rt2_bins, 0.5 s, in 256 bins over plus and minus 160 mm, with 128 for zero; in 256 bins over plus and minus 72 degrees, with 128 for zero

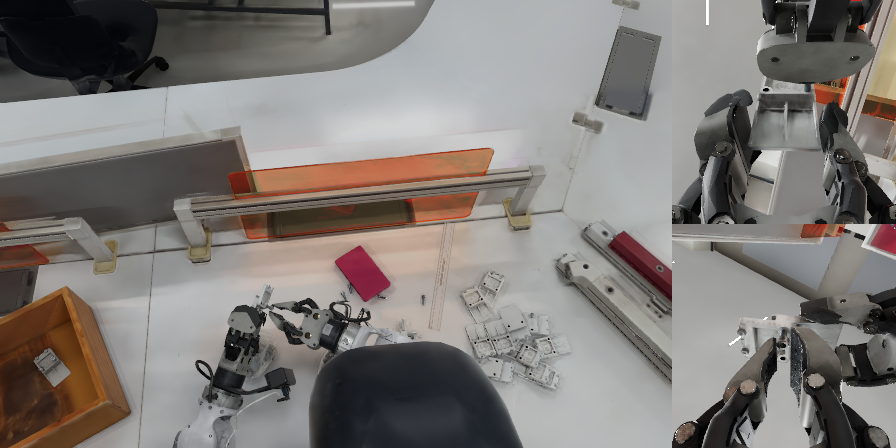R 442 140 273, 52 85 -7, -83 48 -29, 10. L 436 179 279, 86 -43 27, 20 -20 -96, 49. Camera 59 38 1257, 50 -3 -87, -10 -99 -2

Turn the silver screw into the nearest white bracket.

0 117 113 130 127 126 129 215 128 129 127 128 128 128 246
